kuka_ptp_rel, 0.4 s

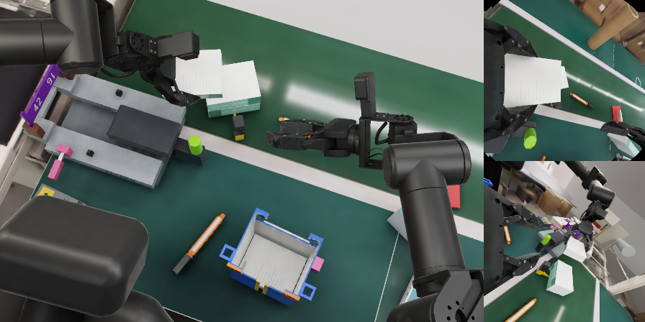R joints -57 -57 59 -83 -69 45 63, 469 -145 212, -6 92 -39, 73 -22 -64, 62. L joints 82 141 73 -99 70 41 -8, 552 64 164, 36 -43 -83, -91 -37 -21, 98. Camera 51 -217 1200, 32 11 -94, 34 -94 0

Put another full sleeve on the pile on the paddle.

R: PTP_REL {A1 0.32, A2 -6.84, A3 0.92, A4 -3.32, A5 5.12, A6 -3.23, A7 1.63}
R: GRIP(62.3)
L: PTP_REL {A1 3.47, A2 6.80, A3 1.39, A4 13.37, A5 4.85, A6 1.37, A7 -4.10}
L: GRIP(93.3)
